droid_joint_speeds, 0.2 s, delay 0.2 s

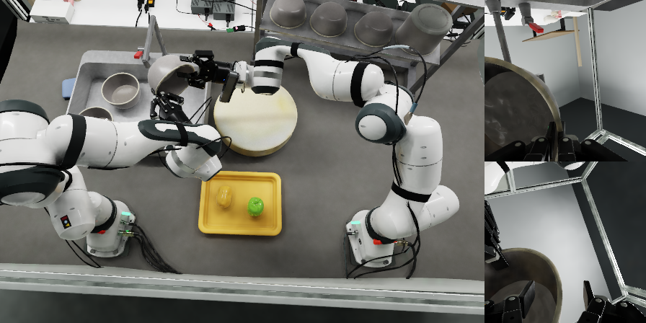R joints 22 44 33 -85 115 117 141, 432 220 426, -16 91 37, 33 -31 89, 60. L joints -61 -1 -10 -145 78 73 43, 374 310 364, 78 62 12, -63 77 12, 8. Camera -190 7 1220, 35 0 -94, 4 -100 1

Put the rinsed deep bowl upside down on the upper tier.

[0.00, 0.00, 0.00, 0.00, 0.00, 0.00, 0.00, 0.80, 0.00, 0.00, 0.00, 0.00, 0.00, 0.01, 0.00, 1.00]
